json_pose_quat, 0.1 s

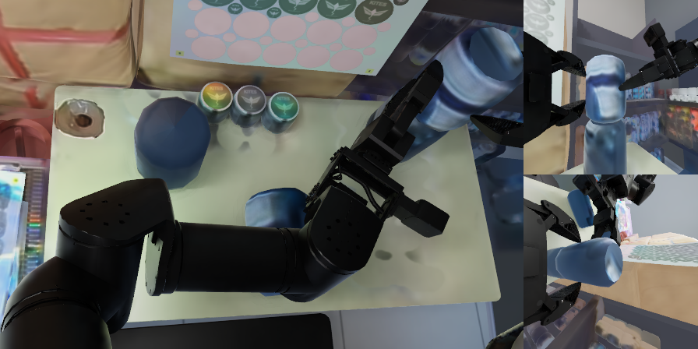R 471 -294 241, 40 81 -43, 90 -44 1, 92. L 490 -213 247, 79 -62 5, 6 -2 -100, 59. Camera 153 201 844, 29 -24 -93, -8 -97 23
{"right": {"position": [0.471, -0.294, 0.241], "rotation": [0.278, -0.718, -0.448, -0.453], "gripper": 0.092}, "left": {"position": [0.490, -0.213, 0.247], "rotation": [0.324, -0.295, 0.621, -0.650], "gripper": 0.059}}

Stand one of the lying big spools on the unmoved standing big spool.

{"right": {"position": [0.470, -0.280, 0.245], "rotation": [0.290, -0.705, -0.453, -0.461]}, "left": {"position": [0.480, -0.226, 0.253], "rotation": [0.311, -0.286, 0.620, -0.661], "gripper": 0.058}}
